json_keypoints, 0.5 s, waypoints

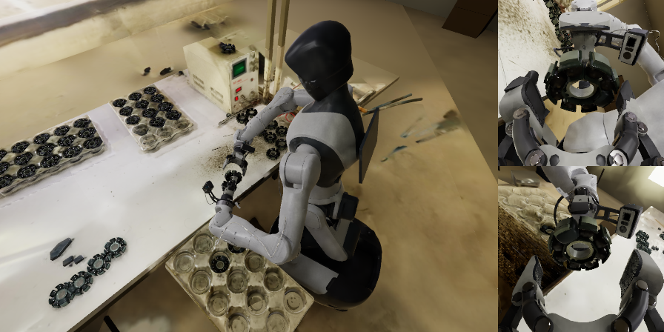R 326 194 186, -34 94 1, 86 31 41, 102. L 314 226 180, 34 -94 -2, -38 -15 91, 87. Camera -111 800 1182, 31 -53 -79, -87 -50 0
{"right": {"points": [367.2, 81.2, 184.7, 273.5, 174.9, 160.9, 378.2, 212.9, 210.7]}, "left": {"points": [273.4, 339.3, 182.6, 293.6, 218.1, 229.1, 334.1, 234.6, 131.4]}}

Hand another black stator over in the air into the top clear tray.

{"right": {"points": [390.1, 19.3, 182.8, 295.9, 112.1, 156.6, 400.8, 151.5, 206.9]}, "left": {"points": [258.6, 411.6, 194.9, 285.6, 290.1, 193.2, 306.7, 313.6, 135.0]}}
